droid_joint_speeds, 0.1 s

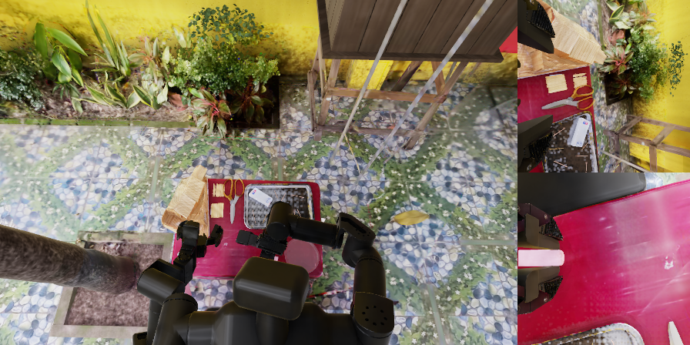R joints -62 -17 83 -97 -89 84 -32, 300 3 45, 3 8 -100, 97 -26 1, 22. L joints 20 16 19 -162 47 80 18, 376 233 245, 81 -11 -57, -14 -99 -2, 82. Camera -11 40 1398, 46 0 -89, 2 -100 1

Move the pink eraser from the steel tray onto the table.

[-0.30, 0.00, 0.51, 0.04, -0.03, -0.51, 0.24, 0.87, 0.00, 0.00, 0.00, 0.00, 0.00, 0.00, 0.00, 0.00]
